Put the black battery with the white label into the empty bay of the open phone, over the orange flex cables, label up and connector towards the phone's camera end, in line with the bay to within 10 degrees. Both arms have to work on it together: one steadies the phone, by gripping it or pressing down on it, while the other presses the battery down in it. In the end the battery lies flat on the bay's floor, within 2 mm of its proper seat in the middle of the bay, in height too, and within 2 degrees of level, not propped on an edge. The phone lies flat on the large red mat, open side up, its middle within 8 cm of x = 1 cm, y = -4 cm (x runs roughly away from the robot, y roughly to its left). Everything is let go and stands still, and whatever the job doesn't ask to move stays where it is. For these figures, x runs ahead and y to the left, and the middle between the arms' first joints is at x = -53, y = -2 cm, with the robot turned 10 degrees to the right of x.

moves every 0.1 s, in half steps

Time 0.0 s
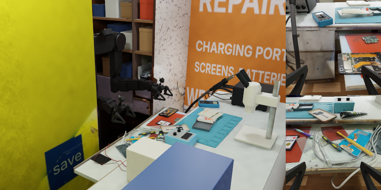C520 R481679639578537449445502417099e375676697 L545678730577535446442501418099e453676808

R508502504502500503500
R516504509504502507500 L501496494
R543502521509500513494 L500496493
R569500533512500518494 L499498496
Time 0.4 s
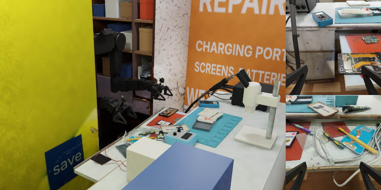C520 R483681640575544450444501417097e378677697 L545678730577535446442501418099e453676808

R592498544516498520491 L499498496
R600504551519498524495
R601508550518498526491
R601510552521498527494e613484471
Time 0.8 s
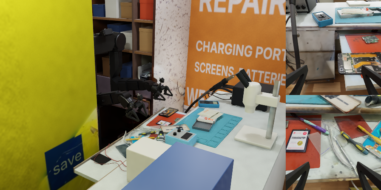C520 R502682649563565458444500417084e402677696 L545678730577535446442501418099e453676808

R593514548517500525493e602478465
R588516544514496524500
R577528542513498523500
R575528543513500520500
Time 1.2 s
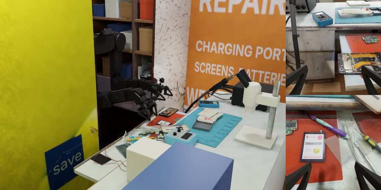C520 R517685657553578465445500417079e419672691 L545678730577535446442501418099e453676808

R563528539512500518500e568470476
R553524532510500515500e556470465
R535518515502496513500
R517516500501500509500
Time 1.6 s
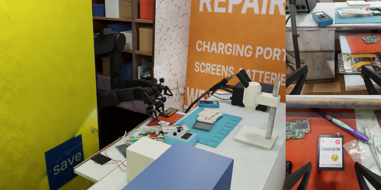C520 R527688662546583470446500416079e430668688 L545678730577535446442501418099e453676808

R506512501
R503504501e504494485
Re504494485
R502496496
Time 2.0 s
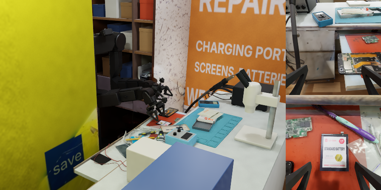C520 R528689664546584472446501416079e431667687 L545678730577535446442501418099e453676808

R498498489
R496500491
R497500492
R498500494
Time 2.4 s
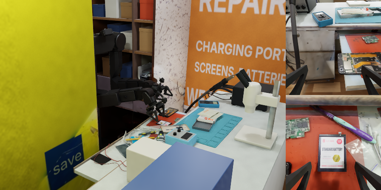C520 R527689663545584471445501416079e431667686 L545678730577535446442501418099e453676808

hold
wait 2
R503506501
R503512501
R503522505
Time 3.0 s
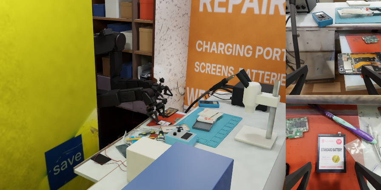C520 R527690663545585471445500416079e431667686 L545678730577535446442501418099e453676808

R504530507501502502500e502494482
R503532508e501494477
R501524502 L502502499
R499514498 L502504496502500503488
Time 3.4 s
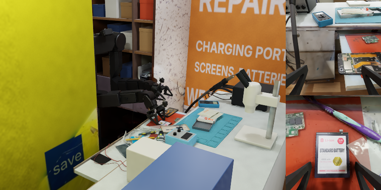C520 R528695663544585470444499417079e431666683 L545678730577536447442501418097e453676808

R501510504 L504508492504502507488
R501508504503500501494e499494481 L510508486504502507480
R499508506503500501494e499494477 L512506482504502507488
R498508501498496501475 L511512480506502508479
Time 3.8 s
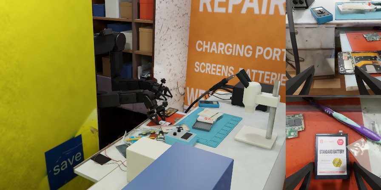C520 R528695663544584470444500417068e431665680 L547680729575542448442501418071e455676806

R497508507503498501479 L508514480506504508487
R495506503503500501489 L508514480507504510479
R497502502503502501490 L508514480507504510487
R498486501500500500490e501492477 L509512477506502508479
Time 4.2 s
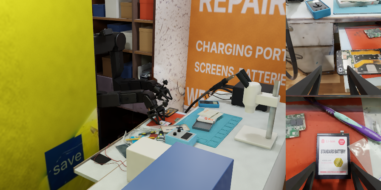C520 R528695663544585470444500417063e431665680 L548682727571549449441502419043e459676804

R499472503e503488472 L507514478506502508487
R503464508497484499490 L507514478506504508479
R513456515499474496490 L507514478506504508487
R522456526498458494490 L510512479506502508482
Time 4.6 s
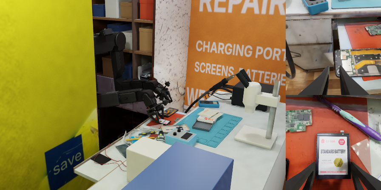C520 R527693665544586475451500413063e430663675 L549684725568554450440502420018e462676802

R526464531498446494490 L507512478506502508489
R521474531497442495490 L509514477503504508487
R519478531498440497490 L509514474502504506495
R520478533498440497490 L511516478
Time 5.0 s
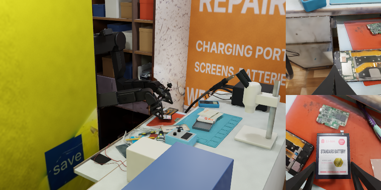C520 R531689675552585500497502400063e429659666 L552687722565558451439502420000e466676799

R522480529497442495490 L513514477
R519490528497442499490 L508512480
R516498528497442502490 L505508482
R518498526497444499490 L502504484
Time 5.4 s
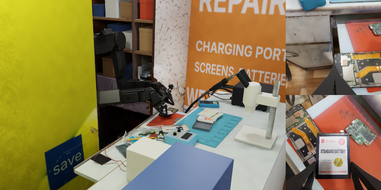C520 R534687682550585519535501406063e433652658 L553688721565559452439502420000e467676798

R519500528498442501490 L500502486
R515504526497442502490 L498500487
R520502525497444502490 L498500487
R520502537499454503490 L498500487
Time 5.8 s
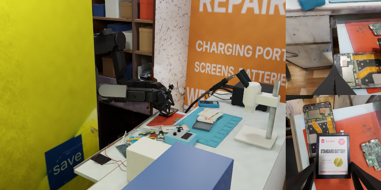C520 R537687687537584539574500432062e445639654 L554689720565559451439501421000e468676797

R521504546499464503490 L498500489
R510510544499478503490 L499500496
R506516534499492503490
R503510529
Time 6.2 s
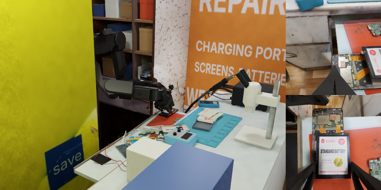C520 R538689693530585543581500442062e452633657 L553689719564559451439501421000e468676797

R502506528
R501502526
R501500523
R500500522
R500500522
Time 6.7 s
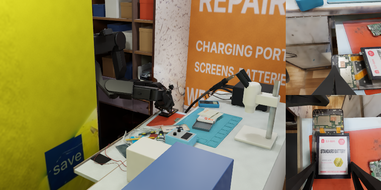C520 R539690693530585543581500442062e453633658 L553689719564559451439501421000e468676797

R500500522
R501500519
R499500513
R499502506
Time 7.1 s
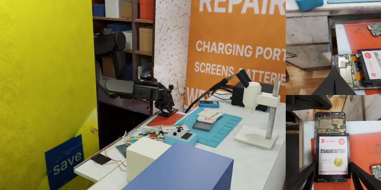C520 R539690696530585544582500443062e453633658 L553689719564559451439501421000e468676797

hold
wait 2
R499506503
R500512507
R498514508
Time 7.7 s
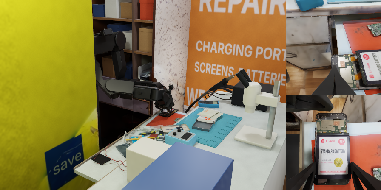C520 R539690696531584544582500443062e454633659 L553689719564559451439501421000e468676797

R497516507
R498518504
R498518501
R498512501
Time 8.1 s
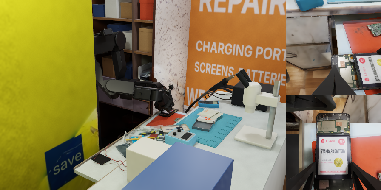C520 R539692698530584544583500444062e454634660 L553689719564559451439501421000e468676797

R499506498
R499504496
R499504496
R499504496
R499504496
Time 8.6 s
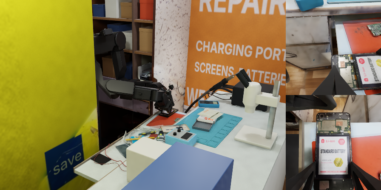C520 R539693698530584544582500443062e454634660 L553689719564559451439501421000e468676797

hold
hold
hold
hold
R500500500500498500514 L498502494
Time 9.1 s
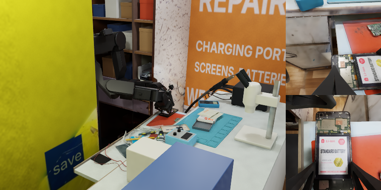C520 R539693698530585544582500443062e454634660 L553689719564559451439501421000e468676797

R500500500499498498506 L497504488
R502498499497500499509 L494508480
R500496500 L494508477
R502490503503498498500 L495510482501498502500
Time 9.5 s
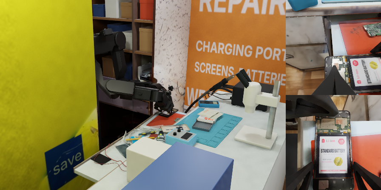C520 R539693698530585544582500443072e454634660 L552690715564559450438500421000e468676794

R505486504507498496500 L496508481
R506484501507500496500 L496508481
R503486498505502497500 L495510479
R502492496502502496469 L493514490
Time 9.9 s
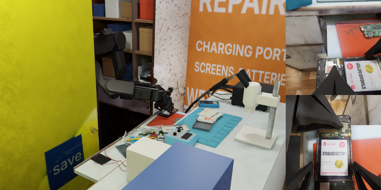C520 R539692699531583546583500444073e454634660 L552691712564559451439500421000e468676791

R504496495502500496469 L492516498
R500504493502500499469e501492494 L490520507e498500516
R499508488498502501488 L486526512e496500519
R497512488498502501495 L485528513
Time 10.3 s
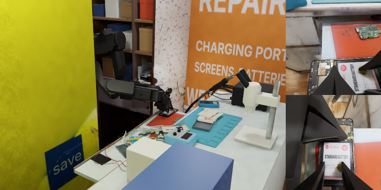C520 R539692701532581549584500445029e454634660 L550691708564557449438499421000e467676790

R502508484 L488532525
R496512481495502503500 L491530526507496503500
R494514477492502506500 L496524522506498501500
R493512476492502506500 L497516517
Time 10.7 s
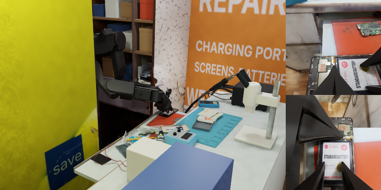C520 R539693701532581549583500445029e454634660 L549693710565557450439499421000e466676791

R491516472490502507500 L495518518
R490518475490502507500 L495518518
R490518475492502506500 L495518518
R491516477493504504500 L497516517e505498518
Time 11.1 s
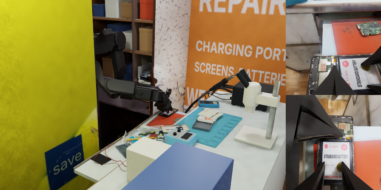C520 R539693700531583546584500445029e455633660 L549693710565557449439499421000e467676791

R493514476493504504500 L496516515e504498517
R491514477493504504500 L497516514
R491514477496502505500 L495516511
R493514478 L495516511
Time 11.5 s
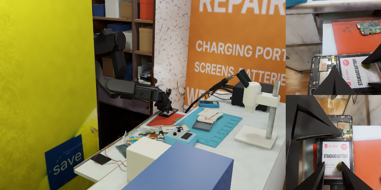C520 R539693700530584546584499445029e455633660 L549693710565557450438501421000e468676793

R494514477495504503500 L495516511
R493514478495504503500 L496514508
R492514481495502503500 L496514508
R492514481 L496516508
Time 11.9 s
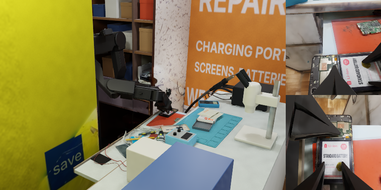C520 R539693700530584545584499445029e455633660 L549693710565557450438501421000e467676793

R492514481 L497514507
R492514481 L497514507
R492514481 L497514507
R492514481 L497514507
R492514481 L496514505
R492514481 L498514504
R492512481 L498514504
R490514482 L498514504
R490514482 L498514504
R492512484 L498514504
R492512484 L498514504
R492512484 L498514504
R492512484 L498514504
R492512484 L498514504
R492512484 L498514504
R492512484 L498514504
R492510491501502502500 L497514502
R492508496504502499500 L497514502
R497502502509502496500 L497514502
R500496510513502494500 L497514502
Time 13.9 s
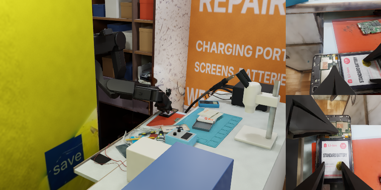C520 R540693699532582547583499445029e454633660 L549693711565557450439501421000e467676794

R503490515513502494500 L496514501
R506482520514500493500 L494514499
R500472514510500493508 L488514489
R496466505505500497508 L482514481
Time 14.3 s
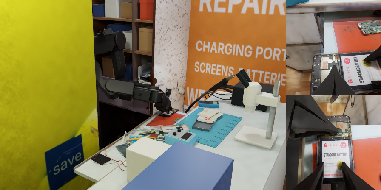C520 R539693699533581549583500444034e453634659 L549693711566557450439501421000e467676793

R493458493505498497520 L476514472
R494456487504498495516 L473514468
R493454486502498496525 L467514459499502506500
R492452484502498496517 L462514451499504506500e500500478
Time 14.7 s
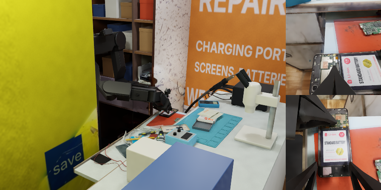C520 R535690693531583546582501443062e449634654 L549693710568556454443502418000e466676792

R495456489503498493522 L462514451499506506500e505500482
R496456491503498493513 L466512453501510504500
R501464502504498495507 L484502465498506501500
R506470513505496494500 L491494465495506496500
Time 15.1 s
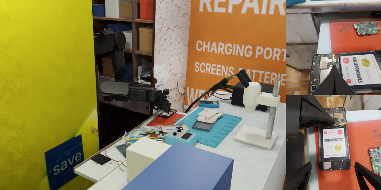C520 R533687689531584545582501443078e447634651 L546693707568555452442502419000e467676791

R511472519507496493500 L495484467493506493514
R512474518507498493500 L498474472490506492506
R511474517505498494500 L494462499491504494509e508498516
R511474517504498492500 L491450523495502496500e504498534
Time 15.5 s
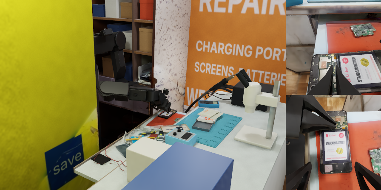C520 R533686689531583546582501443078e446634651 L545693707568554450440501420007e467676793

R510478515504498492500 L489440534496504493509
R505486511 L496432534492502491506
R503494505 L502434511490502490500
R502498503 L511436495488500489500
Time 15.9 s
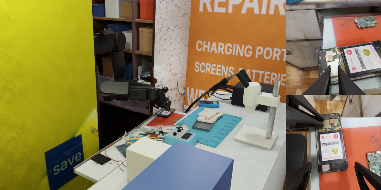C520 R534684690532582547583500444078e446634651 L542692714566556451440502420013e465676800

L512440482489500491500
L512444482489500491500
L514444481489502491500
L512444482489502491500
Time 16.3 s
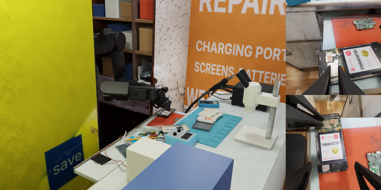C520 R534684690533582547583500444078e446634651 L542691714566556450439501421013e465676800

L510456486492500491500
L509468489494500495500
L509480492
L507488496
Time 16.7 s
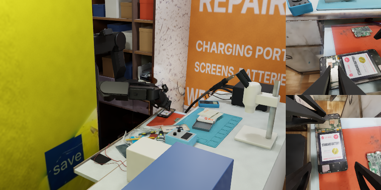C520 R534684690533582547583500444078e446634651 L543686713568552448439501421013e466676800

L501496497
hold
hold
R503510508500494500484 L505512494503494505495
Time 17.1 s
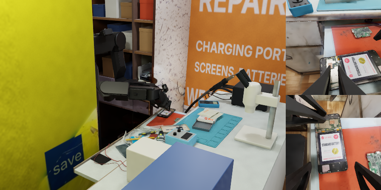C520 R534684690533582547583500444078e446634651 L544685713568551448439501421013e466676799

R506520515500490500484 L514522488506490508495
R509530523499488503470 L516532477508488512488
R514530527498486504480 L514546478510488515493
R513524520497488502477 L500546490507494510500
